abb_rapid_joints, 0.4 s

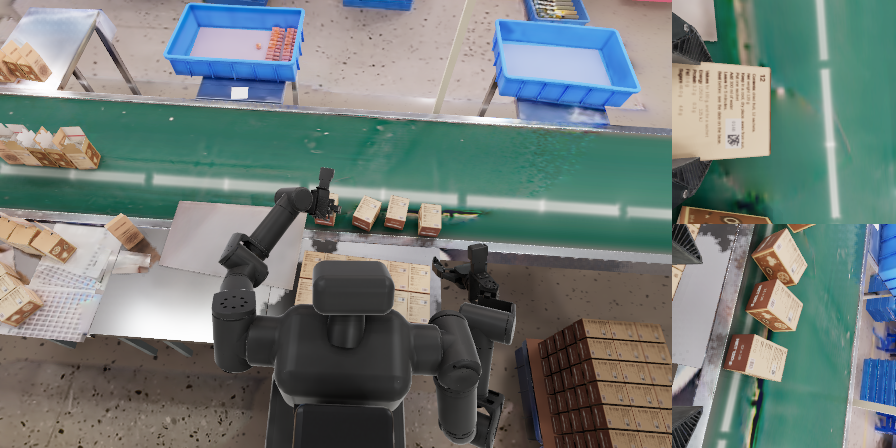R joints 25 -12 -31 -155 -3 71 42, 378 -328 209, 79 22 -58, 27 -96 0, 108. L joints -51 15 -43 -67 83 59 52, 604 87 63, 47 -5 -88, -10 -99 1, 69. Camera -185 15 1343, 49 2 -87, 7 -100 1
T_ROB_R: MoveAbsJ [24.6,-12.1,-30.6,-154.6,-2.8,70.8,41.7], vmax, fine, tool0;
T_ROB_R: g_MoveTo 108.0;
T_ROB_L: MoveAbsJ [-50.5,14.6,-43.0,-66.6,82.6,59.0,51.6], vmax, fine, tool0;
T_ROB_L: g_MoveTo 68.7;

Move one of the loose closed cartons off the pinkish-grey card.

T_ROB_L: MoveAbsJ [-50.7,13.8,-44.6,-64.1,80.4,57.3,48.9], vmax, fine, tool0;
T_ROB_L: g_MoveTo 57.9;
